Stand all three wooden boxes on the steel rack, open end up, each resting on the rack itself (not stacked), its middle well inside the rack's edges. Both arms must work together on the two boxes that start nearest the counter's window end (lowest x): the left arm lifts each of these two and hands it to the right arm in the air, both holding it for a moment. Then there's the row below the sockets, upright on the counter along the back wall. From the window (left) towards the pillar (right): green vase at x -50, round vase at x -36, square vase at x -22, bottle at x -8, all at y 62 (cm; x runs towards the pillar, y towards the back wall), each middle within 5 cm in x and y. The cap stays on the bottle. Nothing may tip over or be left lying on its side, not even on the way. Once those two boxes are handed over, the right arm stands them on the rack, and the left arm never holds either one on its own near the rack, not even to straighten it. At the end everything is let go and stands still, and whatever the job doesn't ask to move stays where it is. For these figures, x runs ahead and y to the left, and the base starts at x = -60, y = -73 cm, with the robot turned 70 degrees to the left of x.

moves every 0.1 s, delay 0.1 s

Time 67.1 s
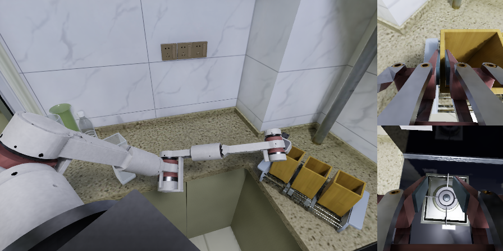C537 R697623267553583518532500405040e632627208 L607643393552570549569499428006e484618356 E541537

L500507500e501506493
L500507500e501506493
L500507500
L500507500
L500504499500499500535
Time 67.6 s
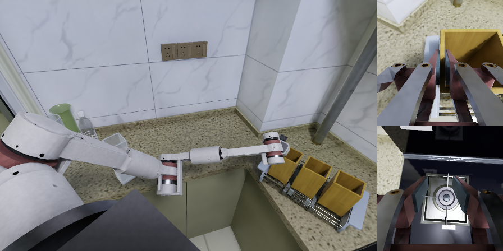C537 R697623267553583518532500405040e632627208 L607645394552569550570499428009e483619354 E541537

L499502500500499500535
L500501499500500501527
L500501500500500501509
hold
hold
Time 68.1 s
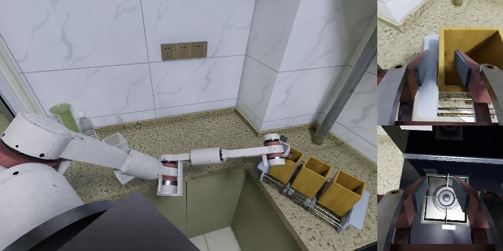C537 R697623267553583518532500405040e632627208 L607646394551570550570499429039e484620354 E541537

hold
L498495498
L496489496
L496487495
L496488495
L496489496
L496489496
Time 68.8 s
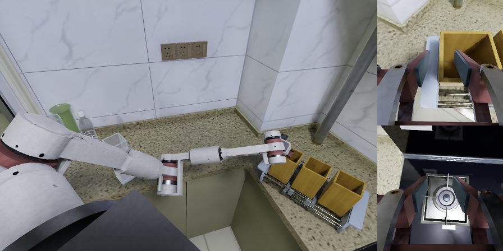C537 R697623267553583518532500405040e632627208 L604640391551570550571499429039e484619354 E541537

L496488496
L496487496
L496487495
L496489496
L498494498
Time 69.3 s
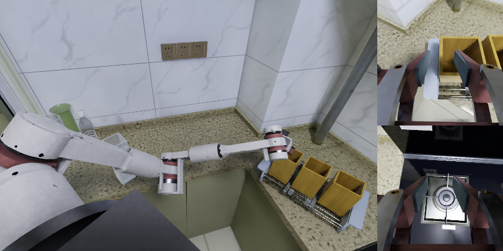C537 R697623267553583518532500405040e632627208 L602634389551570550571499429039e484618355 E541537

hold
hold
hold
L498497506500498499500e500501500
L491486524500491497500e502500498
L479474546501482495500e506499496
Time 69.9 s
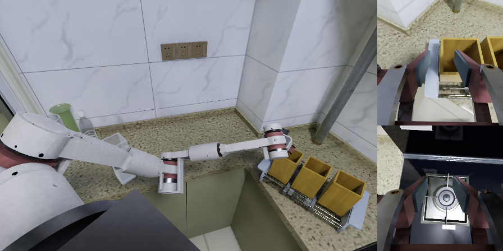C537 R697623267553583518532500405040e632627208 L599629397548568555577498436039e486618354 E541537

L465466563500474492500e508498494
L448464571499468491500e510497492
L431468572498462491500e513496490
L416476566496458490500e514496488
L406486551495458491500e514496487
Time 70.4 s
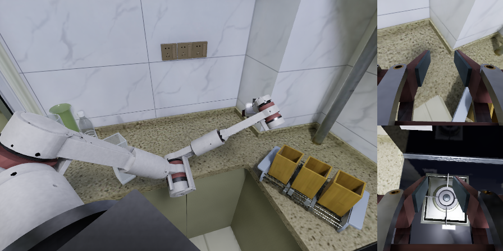C537 R697623267553583518532500405040e632627208 L562613434512565575598482501039e491616349 E541537

L399498536494457492500e514496486
L402508518493458494500e514496486
L412516500492461496500e513495487
L424518490493466497500e512496488
L439516484494472499500e510497489
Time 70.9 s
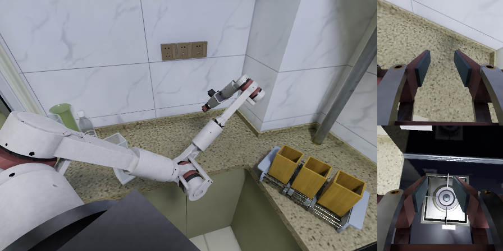C537 R697623267553583518532500405040e632627208 L517617439469573560574478564039e497614343 E541537

L457514483494479500500e507497492
L477508489497489500500e505498495
L492503496499496500500e502500497
L499502499
hold
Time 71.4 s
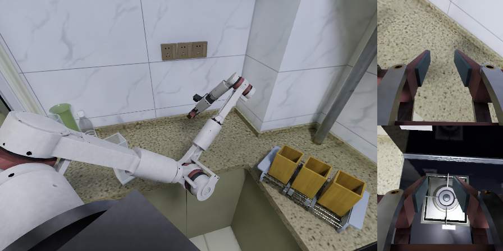C537 R697623267553583518532500405040e632627208 L505621434458576549559483579039e499613341 E541537

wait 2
L487498499500496500500e499500501
L451492496500484500500e497499506
L411488485499470500500e493496513
L386486466498459500500e491495517
L380488442496451499500e490493520
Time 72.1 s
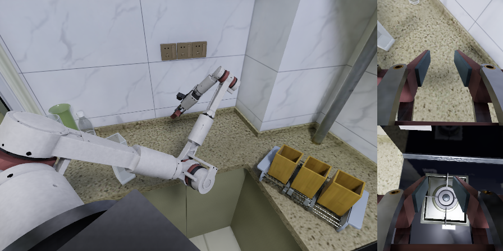C537 R697623266553583518532500405040e632627208 L464616423439577519512486598039e497611346 E541537

L393492420493447498500e489491521
L420494411492448497500e490490520
L449496415492453496500e491491517
L473498432493463497500e493493513
L489498460496478498500e496496507
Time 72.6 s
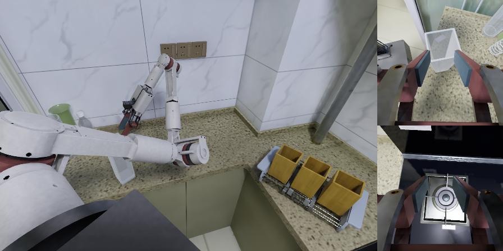C537 R697623267553583518532500405040e632627208 L432613384450577461437499578039e493608353 E541537

L497500486499493499500e499498503
hold
hold
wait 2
L499506499
L497511498
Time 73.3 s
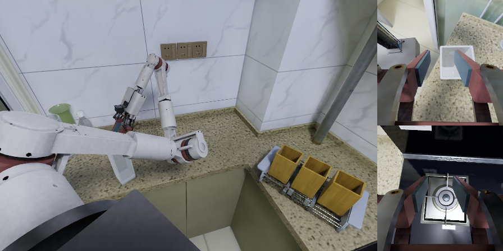C537 R697623267553583518532500405040e632627208 L431613380453577457432499573039e492608354 E541537

L496513498
L497513497e490514497
L497513497500499500500e489515498
L495513498
L496513497
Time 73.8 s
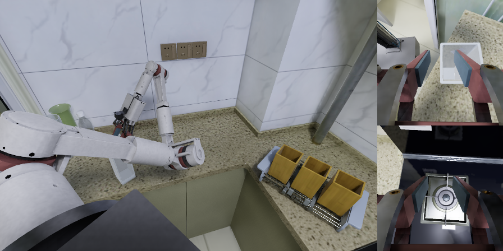C537 R697623267553583518532500405040e632627208 L429620378454577457431500573039e489613352 E541537

L497513497
L497513497e491512496
L497513497e489513497
L497507499
L499502499500499500460
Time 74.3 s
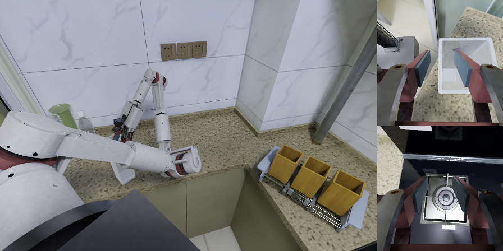C537 R697623267553583518532500405040e632627208 L428626377454577456431500572033e486618350 E541537

L500500500500499500460
L500500500500500500473
L500500500500500500493
L500500500500500500494
L500500500500500500494
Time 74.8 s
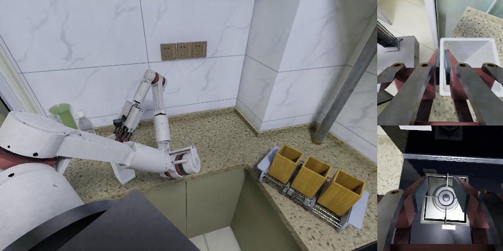C537 R697623267553583518532500405040e632627208 L428626377454577456431500572007e486618351 E541537

L500500500500500500494
L500494500
L500488500
L500487500
L500486501e493498509
L500486501e492498510
L499486501
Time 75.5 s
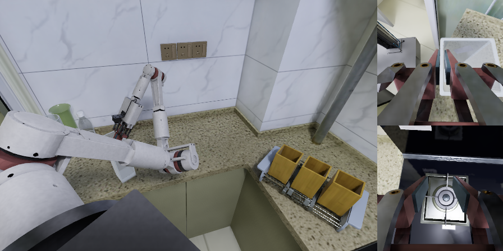C537 R697623267553583518532500405040e632627208 L428619377455577456431502573007e484616354 E541537

L499486500
L499487500
L500493501
hold
hold
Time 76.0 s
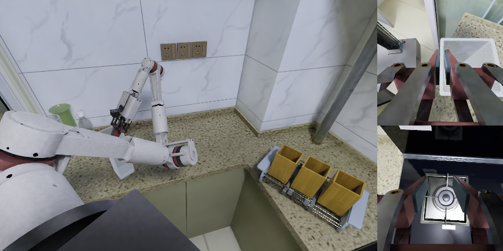C537 R697623267553583518532500405040e632627208 L428615377455577456431501573007e484614357 E541537

hold
L498500507500503500494e500499501
L494499526500513500494e501496503
L491497552499525500494e503492506
L495496577499536499494e504487509
L507496599499544499494e505484510
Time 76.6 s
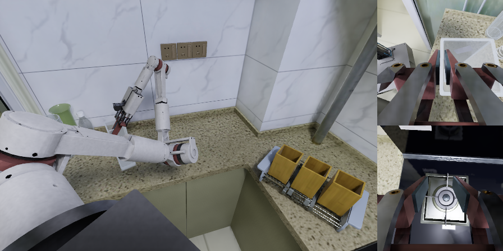C537 R697623267553583518532500405040e632627208 L425615399443578474462503593007e485610359 E541537

L523496614499549500494e505481511
L544497622499553500494e505479512
L566498620499554500494e505478512
L584499611499552500494e504477512
L594501596501548500494e504477512
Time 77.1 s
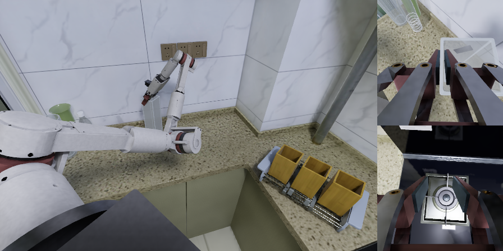C537 R697623267553583518532500405040e632627208 L455616463449579533559504580007e487600365 E541537

L596502575501543499494e504479509
L590502555501537499494e503480509
L577501539502529499494e502484507
L557501525501521499494e501487505
L532500512500512500494e501492503
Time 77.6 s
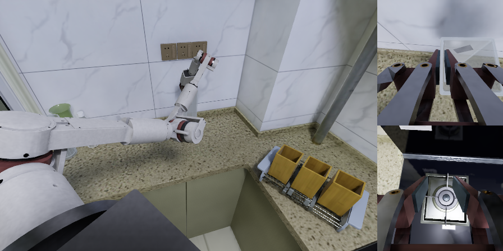C537 R697623266553583518532500405040e632627208 L502618491484579559596500527007e489591369 E541537

L510499504501503500494e500498501
hold
hold
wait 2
L500505500
L500511500
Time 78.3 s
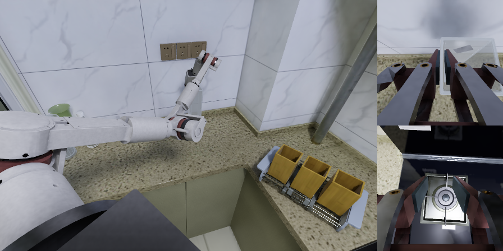C537 R697623267553583518532500405040e632627208 L503619492484579560597500525007e488591369 E541537

L500514500
L500515500
L500515500
L500511500
L500508500e493507502
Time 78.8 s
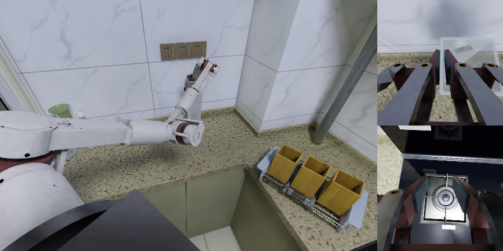C537 R697623267553583518532500405040e632627208 L503626492484579560597500526007e487594368 E541537

L500508500e492508502
L498507500
L499508499
L500505499499501501532
L500502500499501500532
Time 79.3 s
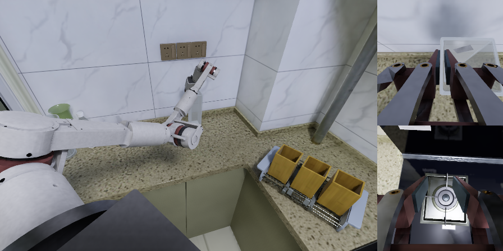C537 R697623267553583518532500405040e632627208 L503626493485578561596499526012e486596369 E541537

L500501500500500500525
L499501499500500500507
hold
L500502500
hold
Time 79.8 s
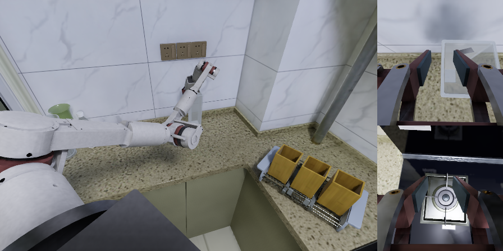C537 R697623266553583518532500405040e632627208 L503626493485578561597499526036e486596369 E541537

L500494498
L501489497
L501487498
L501486498
L501486498
L501487498
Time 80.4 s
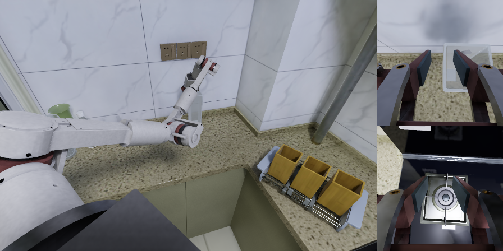C537 R697623266553583518532500405040e632627208 L502621492485578560596499526036e486594369 E541537

L501487498e497496505
L501490499e495498505
L500490500
L500488498
L501486498
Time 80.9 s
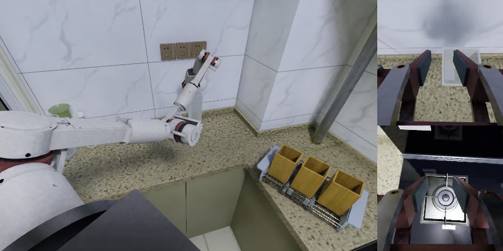C537 R697623266553583518532500405040e632627208 L503614490484578561597500526036e486592370 E541537

L501486498
L501486498
L501486498
L501486498
L501491499e495497505
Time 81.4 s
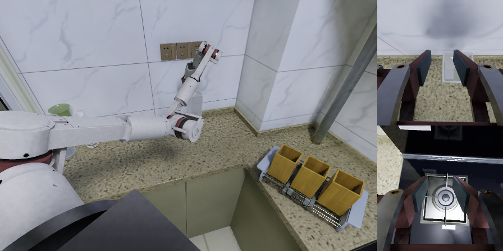C537 R697623266553583518532500405040e632627208 L502607489484578560596499526036e487589372 E541537

L501496500e494500505
hold
hold
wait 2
L486511499500496501500e496508499
L447536496499485502500e485528498
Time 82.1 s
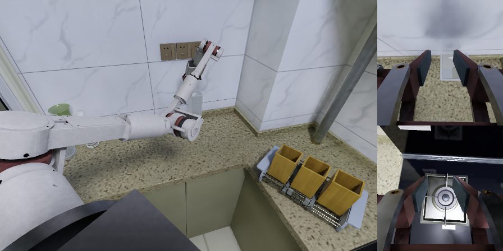C537 R697623266553583518532500405040e632627208 L498608489481578560595499531036e482594371 E541537

L398563488499473505500e471550494
L357576473501464509500e457566487
L409548478501478506500e471543490
L398540466503475508500e464544485
L344538440509460515500e444559476
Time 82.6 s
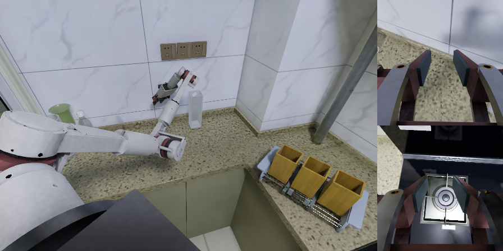C537 R697623267553583518532500405040e632627208 L444633478446571545568506573036e467615366 E541537

L399524458505476511500e462538482
L409511453506479512500e462533479
L381496432513470518500e448539472
L395490432512474518500e449533471
L440490458507486512500e468519481
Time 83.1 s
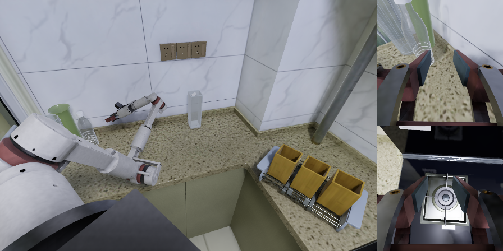C537 R697623267553583518532500405040e632627208 L382639446412545516519502598036e446634356 E541537

L479496485502496504500e488507492
L497499497
hold
hold
hold
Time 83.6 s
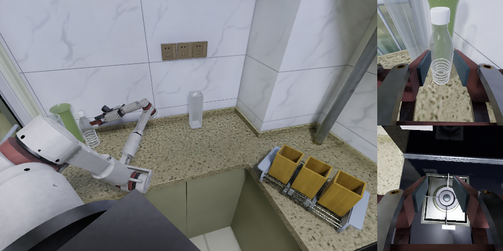C537 R697623267553583518532500405040e632627208 L376637442410541513515500599036e439638352 E541537

L495504501500500500540
L490507501500500500540
L488507501500500501529
L488507501500500501511
L488507501
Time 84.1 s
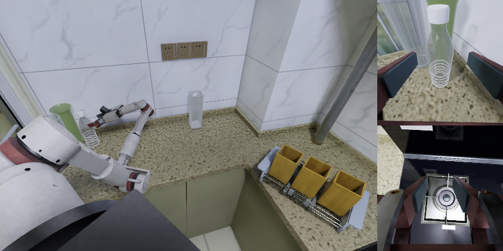C537 R697623267553583518532500405040e632627208 L372639443410540514515500599077e437638352 E541537

L488508501
L490506501
L490506501
L489507501
L488507501
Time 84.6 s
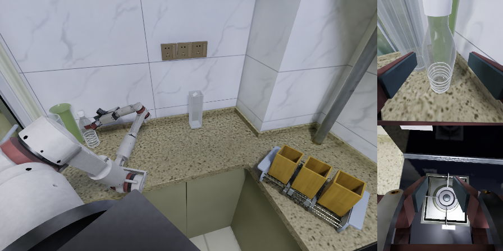C537 R697623267553583518532500405040e632627208 L366643444410540514515500599077e434639351 E541537

L488507501
L488507501
L488507501
L490506501
L495503500500499500460
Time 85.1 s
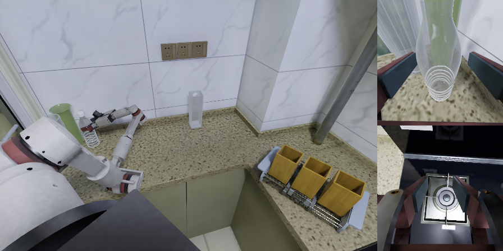C537 R697623267553583518532500405040e632627208 L360647445410540514515500599072e431639351 E541537

L499500500500499500460
L500499500500500500460
L500500500500500500460
L500500500500500500460
L500500500500500500460
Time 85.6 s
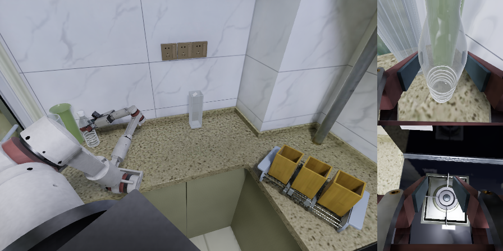C537 R697623267553583518532500405040e632627208 L360647444409540513514500599061e430639351 E541537

L500494500
L500488500
L500486501
L500486500
L500486500
